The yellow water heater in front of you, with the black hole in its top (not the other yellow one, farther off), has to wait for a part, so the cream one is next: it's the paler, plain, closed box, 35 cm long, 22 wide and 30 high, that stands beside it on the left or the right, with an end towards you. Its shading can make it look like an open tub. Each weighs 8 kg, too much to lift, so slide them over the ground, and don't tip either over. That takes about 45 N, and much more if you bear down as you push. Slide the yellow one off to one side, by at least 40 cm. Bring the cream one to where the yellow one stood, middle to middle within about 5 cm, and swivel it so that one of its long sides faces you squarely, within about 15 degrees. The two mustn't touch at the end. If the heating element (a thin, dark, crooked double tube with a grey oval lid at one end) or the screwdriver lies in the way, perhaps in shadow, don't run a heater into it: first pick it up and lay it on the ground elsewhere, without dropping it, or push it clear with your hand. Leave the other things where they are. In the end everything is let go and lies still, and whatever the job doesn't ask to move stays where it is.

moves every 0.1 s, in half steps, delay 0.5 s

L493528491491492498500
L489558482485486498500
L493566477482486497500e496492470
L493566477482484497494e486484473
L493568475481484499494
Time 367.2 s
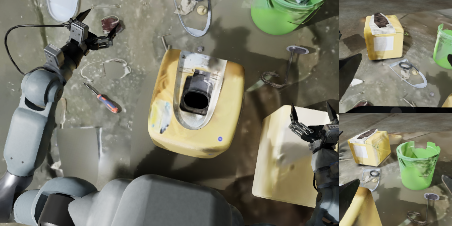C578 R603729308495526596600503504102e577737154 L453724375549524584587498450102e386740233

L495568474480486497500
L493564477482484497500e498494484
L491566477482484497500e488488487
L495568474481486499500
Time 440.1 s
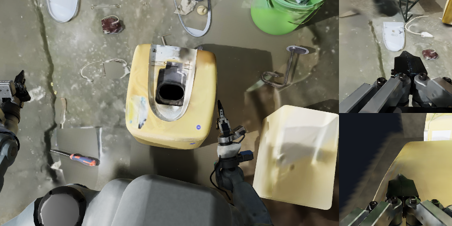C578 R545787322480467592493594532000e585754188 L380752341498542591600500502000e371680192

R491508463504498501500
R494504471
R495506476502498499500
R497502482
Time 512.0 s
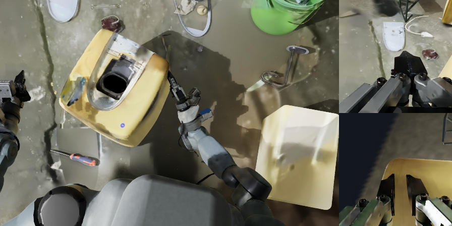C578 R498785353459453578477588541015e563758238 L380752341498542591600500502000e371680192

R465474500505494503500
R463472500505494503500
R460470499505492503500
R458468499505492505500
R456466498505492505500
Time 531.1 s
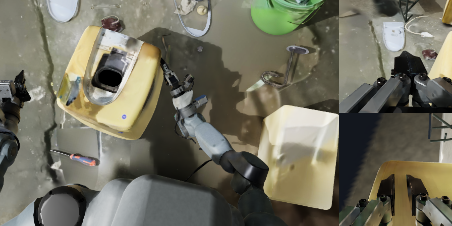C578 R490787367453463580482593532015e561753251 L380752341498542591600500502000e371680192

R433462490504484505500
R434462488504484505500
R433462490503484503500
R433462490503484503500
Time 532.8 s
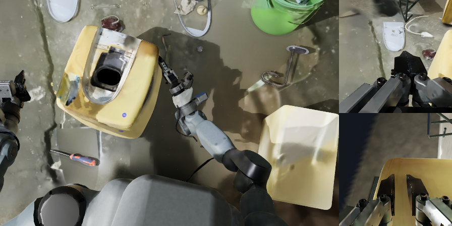C578 R489786368450465579481594529015e563752252 L380752341498542591600500502000e371680192

R445466491505490505500
R443464489505490505500
R441464490504488505500
R438462489504488505500
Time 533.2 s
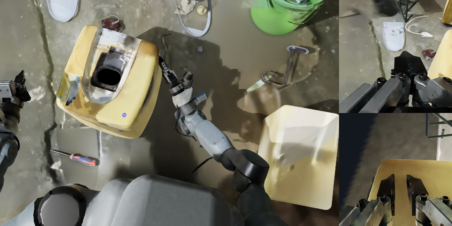C578 R489788368450466580482594529015e561752252 L380752341498542591600500502000e371680192

R438460487506488507500
R439460482508488506500
R437460485506488507500
R436460487505486505500
R434460488504486505500
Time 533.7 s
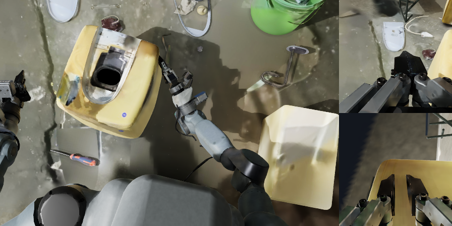C578 R488788369450466580482594529015e561752253 L380752341498542591600500502000e371680192

R433460490504484505500
R434460488504484505500
R434462488505484505500
R434462488505484505500
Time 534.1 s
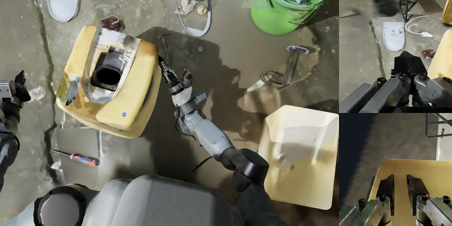C578 R488788369450466580482594529016e561752253 L380752341498542591600500502000e371680192

R433462490503484503500
R429462493503484503500
R431462491503484503500
R433462490503484503500
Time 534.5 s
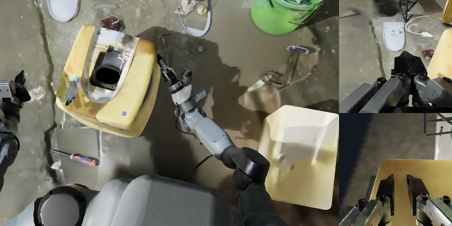C578 R487787370448468579482595527016e562751254 L380752341498542591600500502000e371680192

R431462491503484503500
R433462490503484503500
R500500500500500500500
R500500500500500500500
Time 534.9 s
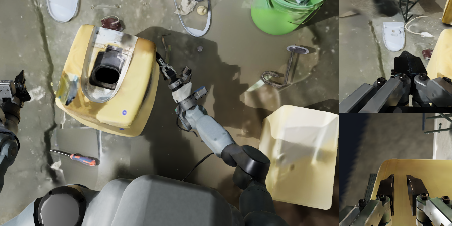C578 R486787372446469578482595525016e562750255 L380752341498542591600500502000e371680192

R499498488
R500500492
R498500494e503500497
hold
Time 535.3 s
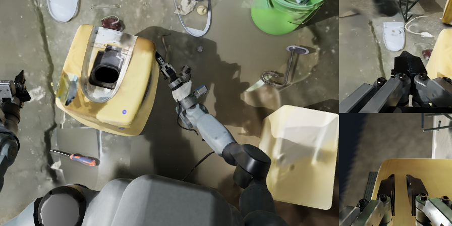C578 R485787372444470577482595524015e563750256 L380752341498542591600500502000e371680192

hold
R506500469505496503500
R512502440509494508500
R516510431509494508500
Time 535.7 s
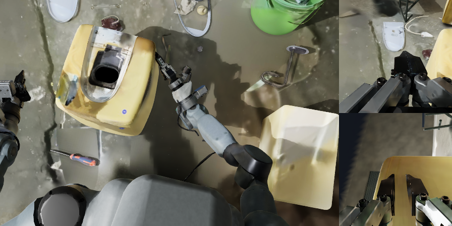C578 R485786371444470577482595524015e564750255 L380752341498542591600500502000e371680192

R507510431509494508500
R501506431508494506500
R496508428508494506500
R500506450505496505500
R495508454503496503500
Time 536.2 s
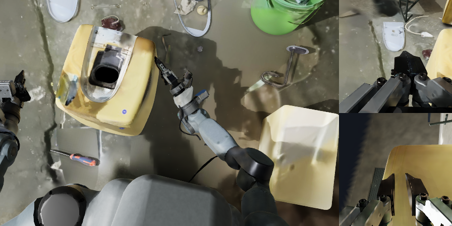C578 R486786363442464573477593528015e565751253 L380752341498542591600500502000e371680192

R494504443503494503500
R488508429503490503500
R492504450503494503500e503512468
R491504455502492501500e503512468
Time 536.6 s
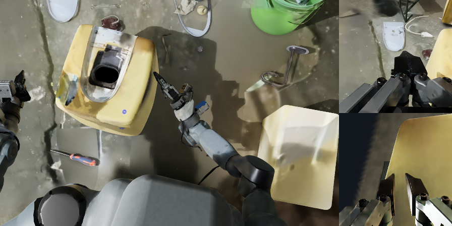C578 R486787349441457568471590532015e567754247 L380752341498542591600500502000e371680192

R493502448501492504500
R490504436501490504500
R491504453501492502500
R490502457499494498500
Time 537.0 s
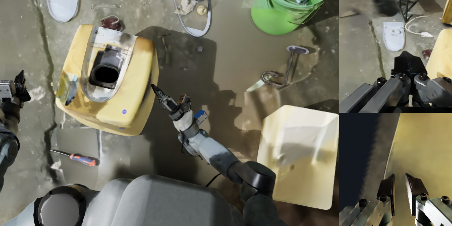C578 R484787339439454564467589533015e568755244 L380752341498542591600500502000e371680192

R489500455499494498500
R487504454499494498500
R488502464499494498500e508506471
R494502473e508506471
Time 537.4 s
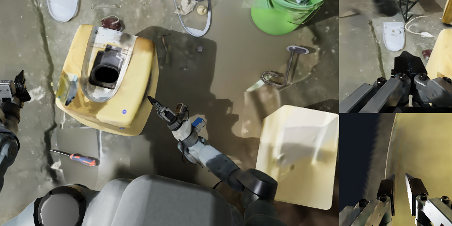C578 R480788326435452558463587531015e570757238 L380752341498542591600500502000e371680192

R504502484498500501500
R502502491
R497500497
R491500496
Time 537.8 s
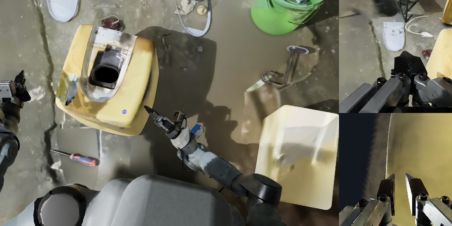C578 R477788317431453554463588530015e573757234 L380752341498542591600500502000e371680192

R489500497499498498500
R489500499
R489498499
R489498499500498500500
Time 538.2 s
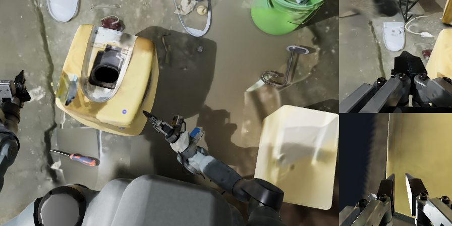C578 R476788313430453554462588528015e574758231 L380752341498542591600500502000e371680192

R492498500
Re494504493
R502500506e496502493
R506502507
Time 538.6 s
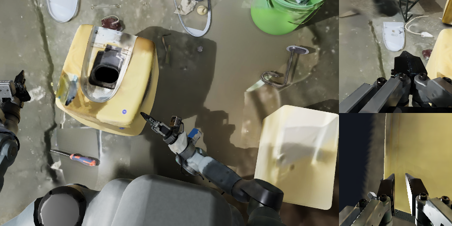C578 R474789312429454553463589527015e573758230 L380752341498542591600500502000e371680192

R504502505
R504502505
R504502505
R501500504
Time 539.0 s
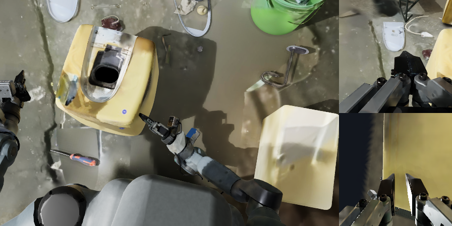C578 R472788311428453552462588527015e573759230 L380752341498542591600500502000e371680192

hold
hold
hold
R505500505
R509500508
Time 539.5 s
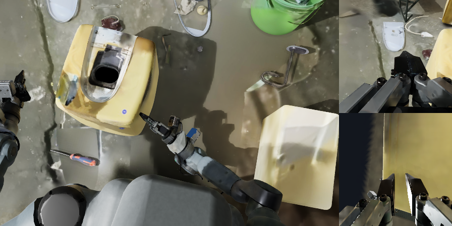C578 R472788312429453552462589527015e573759230 L380752341498542591600500502000e371680192

R493492506502498501500
R475482501503496503500
R474482497
R472480496502494501500
R469478494503494503500
R467476495503494503500
R467476493503494503500
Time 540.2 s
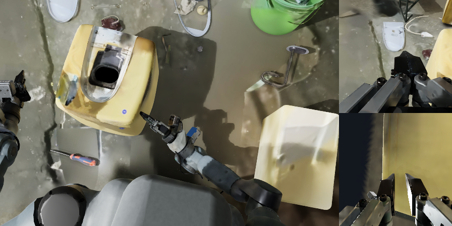C578 R473788313429453552462588527015e572759230 L380752341498542591600500502000e371680192

R465474493503494503500
R462474492503494503500e483506499
R462474492503494503500e480506497
R465474493504496505500
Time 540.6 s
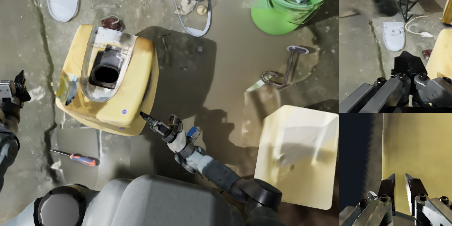C578 R473788313428454552462589527014e572759230 L380752341498542591600500502000e371680192

R462474492504496505500
R460474491504494505500
R457474489504494505500
R458472491504494505500
R458472491503494503500
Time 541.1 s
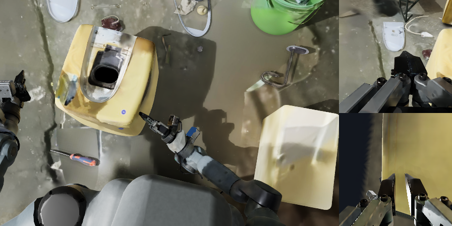C578 R472788312428454552463589527014e572759229 L380752341498542591600500502000e371680192

R460472491503496503500
R458472491504496505500
R460472493502496506500
R458472491502494506500
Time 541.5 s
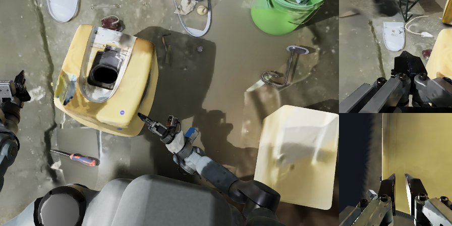C578 R470788311428453551462589527014e571759229 L380752341498542591600500502000e371680192

R458472491504494505500
R458472491504494505500
R459472493504496505500
R461472495503496503500
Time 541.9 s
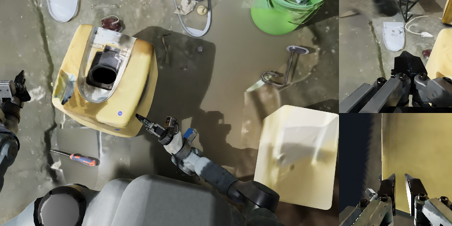C578 R468788310428454551462589527014e570760229 L380752341498542591600500502000e371680192

R459472495503496503500
R461472495504496505500
R462470496504496505500
R462472496502496506500
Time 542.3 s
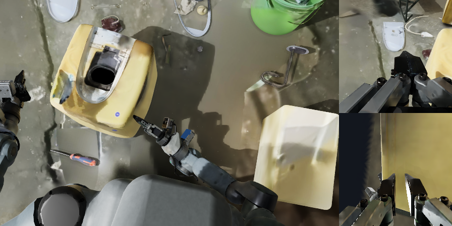C578 R466788309427454551462589526014e569760229 L380752341498542591600500502000e371680192

R462472496502496506500
R462470496504496505500
R462470496504496505500
R462470498504496505500
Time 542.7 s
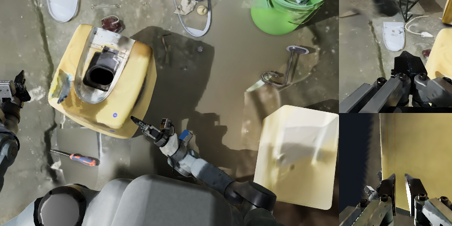C578 R464788308427454550462589526013e568760228 L380752341498542591600500502000e371680192

R462470498504496505500
R463470500504498505500
R465470500
R465470502501498504500
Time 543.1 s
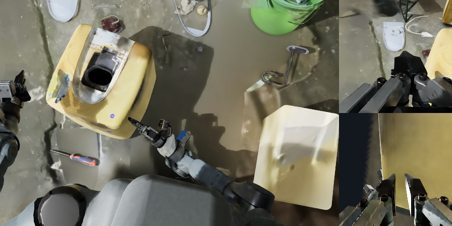C578 R462788307427454550462589526013e567760228 L380752341498542591600500502000e371680192

R467470501
R467470501
R470470503
R465470502503496503500
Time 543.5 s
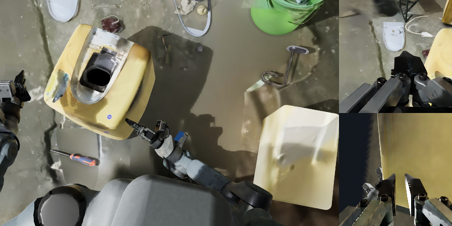C578 R459788306426454549461589526013e565761228 L380752341498542591600500502000e371680192

R463468502
R463468502
R463468502501498504500
R463468502
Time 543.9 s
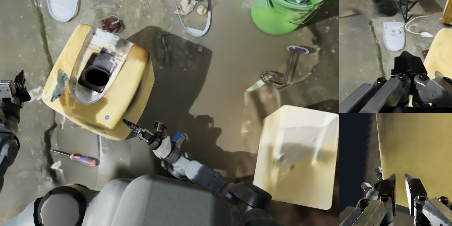C578 R457788305426454549462589525013e565761228 L380752341498542591600500502000e371680192

R474472505
R485478506503498503500
R490482507502500501500
R493486506
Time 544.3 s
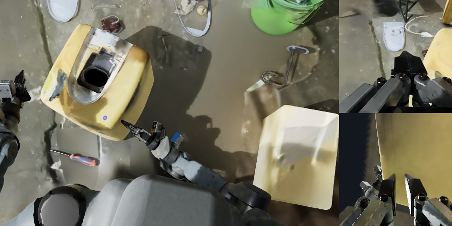C578 R455788305425455549462589524013e564761228 L380752341498542591600500502000e371680192

R495488505
R493488506
R494488508
R494488508
R493488506
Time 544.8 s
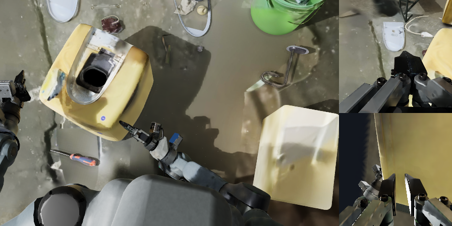C578 R454788304425456549463590524013e564761228 L380752341498542591600500502000e371680192

R493488506
R494488508
R494488508
R493488506
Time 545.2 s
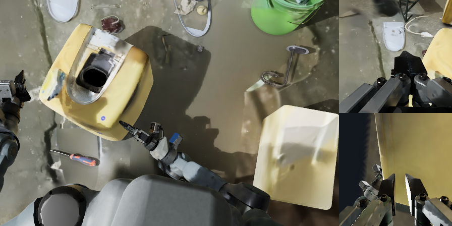C578 R454788304425455549462589524014e564761228 L380752341498542591600500502000e371680192

R493488506
R494488508
R494488508
R493488506
R493488506
R488484503499498498500
R485480498497496497500
R483476499
R483476499
R481476499
R479474500504498505500
R477474498503498503500
R475474499
R472474498
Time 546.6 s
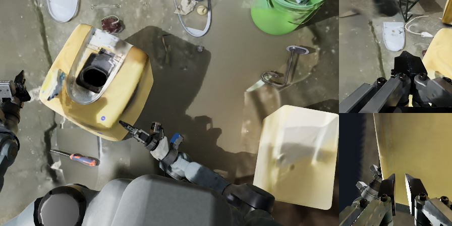C578 R454788304423459549465591522014e567761227 L380752341498542591600500502000e371680192

R472474498
R470474498
R466474497501496504500
R462474496
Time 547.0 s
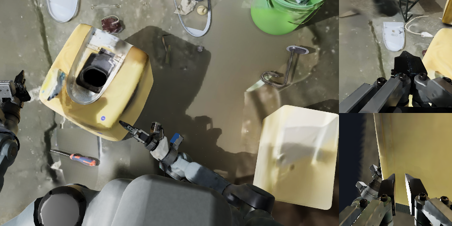C578 R454788304423459550465591522014e567761227 L380752341498542591600500502000e371680192

R462474496501496502500
R462472496e493498512
R466472497
R468472499502496501500
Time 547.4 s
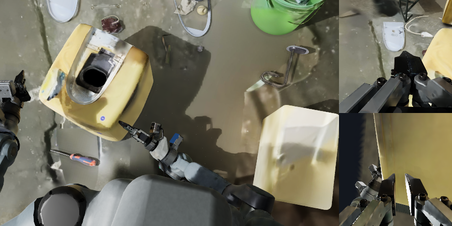C578 R453788304423459550466591522014e567761227 L380752341498542591600500502000e371680192

R466472499
R466472499
R469472501501496504500
R465472502
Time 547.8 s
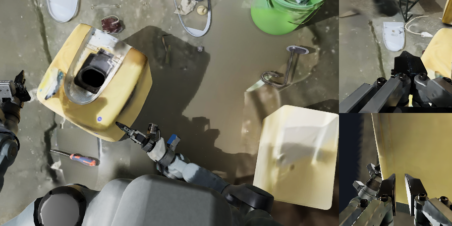C578 R450788303423460550466592521013e567761227 L380752341498542591600500502000e371680192

R465472502501496502500
R465470502
R468470503
R472470504
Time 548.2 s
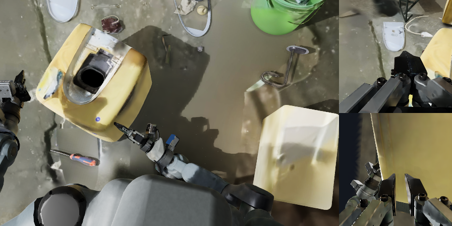C578 R449788303422462549467592520013e567761227 L380752341498542591600500502000e371680192

R468470503502498501500
R468470505
R473470506
R474470505
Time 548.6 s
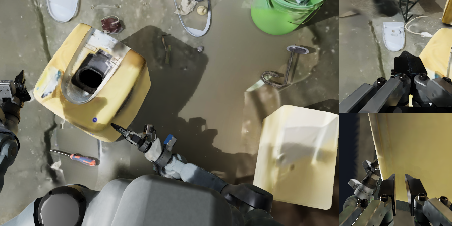C578 R446788302421463549468593519013e566761228 L380752341498542591600500502000e371680192

R471470506501498504500
R471470506
R500500500500500500500
R500500500
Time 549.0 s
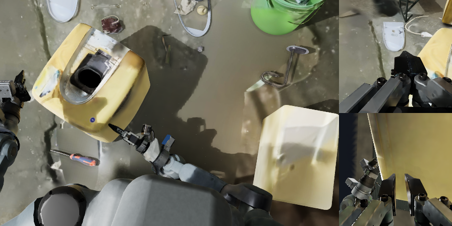C578 R444788301420464548469593518013e566761228 L380752341498542591600500502000e371680192

R507496502
R507498502
R507498502
R505500503
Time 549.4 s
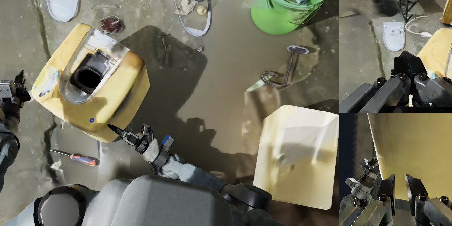C578 R443788301420465548470594518014e566761228 L380752341498542591600500502000e371680192

R505500503
R503500503
R503500503
R498502494501502502500
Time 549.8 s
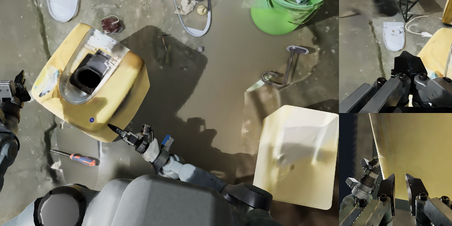C578 R444788301420464548469593518015e566761227 L380752341498542591600500502000e371680192

R494504485503502503500
R487496491503502503500
R482486503501500504500
R487484506
R490484507
R488482508503500503500
R488480508
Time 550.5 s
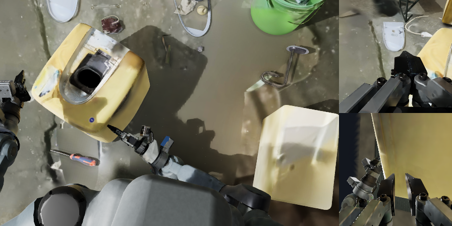C578 R443788300421463549468593520015e565761227 L380752341498542591600500502000e371680192

R486478508
R486476508
R484476509
R481476507
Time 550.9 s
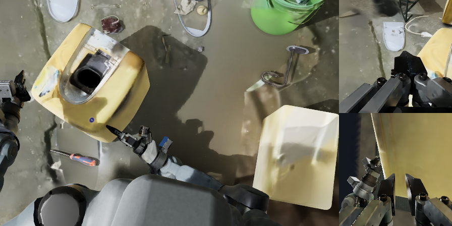C578 R442787300421462549467592520014e564761227 L380752341498542591600500502000e371680192

R479476508
R477476509
R473476508501498502500
R473476508
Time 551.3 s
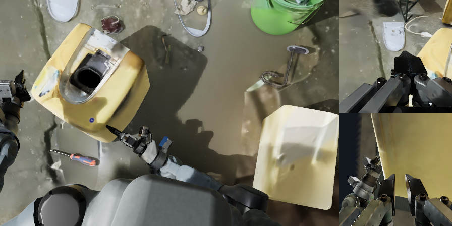C578 R442787300422462549467592520014e563761227 L380752341498542591600500502000e371680192

R473474508
R473474508501500502500
R471474508
R471474508
R500500500500500500500
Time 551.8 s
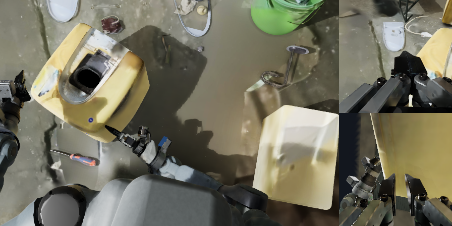C578 R441787300421462549468593520013e563761227 L380752341498542591600500502000e371680192

R500500500
R509498502
R509498502
R507500504
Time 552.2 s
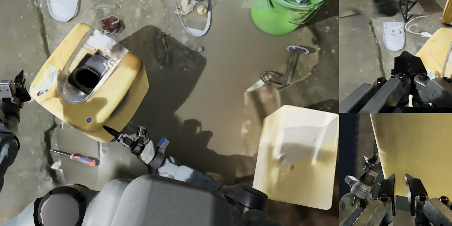C578 R439787299421463549469593519014e563761227 L380752341498542591600500502000e371680192

R503500503
R503500503
R504508499499498496500
R503514497498496494500
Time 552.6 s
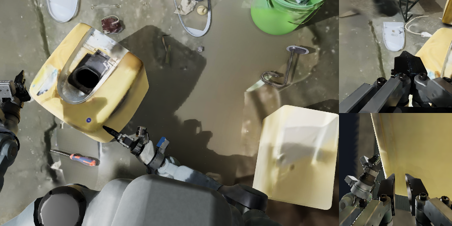C578 R439787299421463549468593519015e563761227 L380752341498542591600500502000e371680192

R497498503
R486482510501500502500
R488476510
R488478510503500503500
R488476510
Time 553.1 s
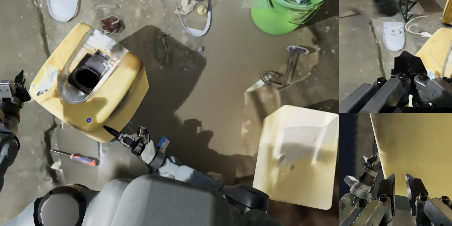C578 R440788299420465548469594518015e564761227 L380752341498542591600500502000e371680192

R486474510
R486472510504500505500
R484470511504500505500
R482470511
